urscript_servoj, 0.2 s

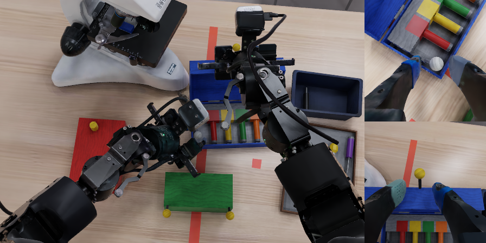R joints 41 9 -39 60 29 -21 -45, 462 -56 154, 68 10 -72, 14 -99 0, 36. L joints -22 -20 48 67 -24 -17 24, 328 9 49, 44 -55 -71, -78 -62 0, 32. Camera 37 13 890, 35 3 -94, 9 -100 0
servoj([0.7235, 0.1508, -0.6866, 1.0501, 0.5144, -0.3705, -0.7866]) # right
rq_move(157) # right
servoj([-0.3922, -0.3538, 0.8446, 1.1650, -0.4134, -0.2996, 0.4148]) # left
rq_move(167) # left

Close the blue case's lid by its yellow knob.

servoj([0.7254, 0.1476, -0.6908, 1.0508, 0.5100, -0.3765, -0.7868]) # right
servoj([-0.3874, -0.3639, 0.8413, 1.1753, -0.4161, -0.3012, 0.4165]) # left
